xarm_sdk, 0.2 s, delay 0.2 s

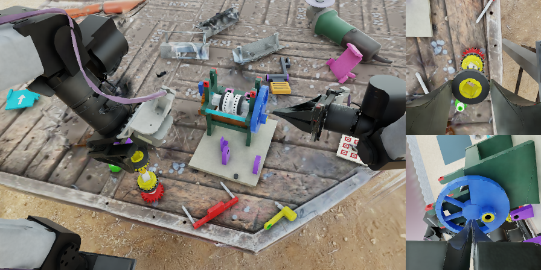R 350 -65 103, 38 92 -11, -37 4 -93, 0. L 179 191 145, -9 -49 -87, -98 22 -2, 46. Camera -82 1 558, 61 15 -78, 15 -99 -8
right.set_servo_cartesian([349.9, -65.0, 103.0, -96.8, 20.5, -24.7])
right.set_gripper_position(0)
left.set_servo_cartesian([178.9, 191.2, 145.1, -178.7, -29.8, -103.3])
left.set_gripper_position(452)

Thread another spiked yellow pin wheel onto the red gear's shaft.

right.set_servo_cartesian([349.8, -65.0, 102.9, -96.9, 20.6, -24.7])
left.set_servo_cartesian([180.1, 192.8, 134.1, -178.7, -29.1, -102.8])
left.set_gripper_position(13)
